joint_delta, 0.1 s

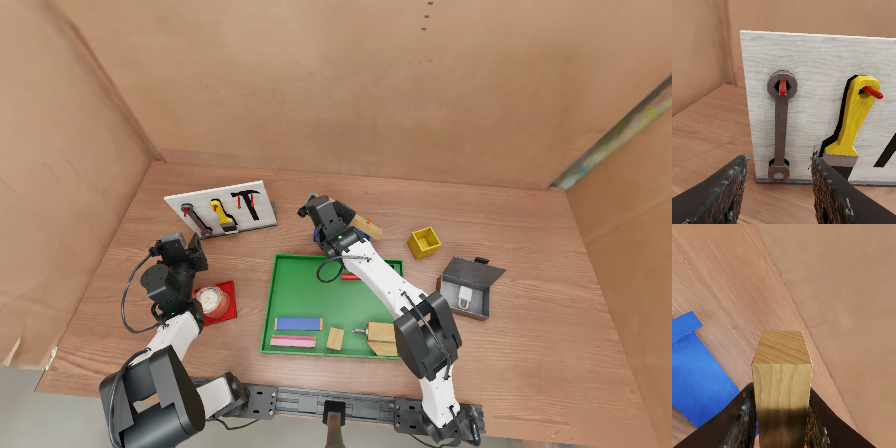R joints 38 123 101 -22 32 -37, 504 33 166, 81 -4 -58, 50 -47 73, 25. L joints 33 81 27 44 16 2, 367 433 179, 94 28 -19, 29 -96 1, 43. Camera 62 10 881, 48 3 -87, 8 -100 1

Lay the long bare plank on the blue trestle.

R513536505563541346475 L500500500500500500501
